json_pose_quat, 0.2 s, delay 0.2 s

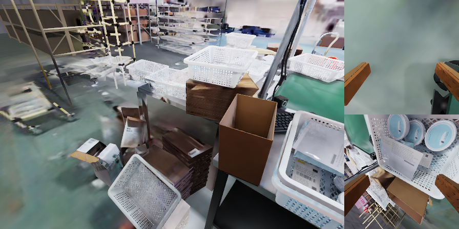R 532 -498 302, 67 -11 -74, -61 49 -63, 72. L 270 410 -401, 21 -1 -98, 0 -100 1, 72. Base. Head 0 33. Camera 332 -1 521, 84 0 -55, 0 -100 0
{"right": {"position": [0.532, -0.498, 0.302], "rotation": [0.284, -0.454, 0.814, -0.226], "gripper": 0.072}, "left": {"position": [0.270, 0.410, -0.401], "rotation": [0.003, 0.994, 0.000, 0.107], "gripper": 0.072}, "base": [0.000, 0.000, 0.000], "head": [0.000, 0.581]}

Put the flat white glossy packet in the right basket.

{"right": {"position": [0.533, -0.497, 0.302], "rotation": [0.284, -0.454, 0.814, -0.225]}, "left": {"rotation": [0.003, 0.994, 0.001, 0.106]}, "base": [0.004, -0.001, 0.016], "head": [0.000, 0.580]}
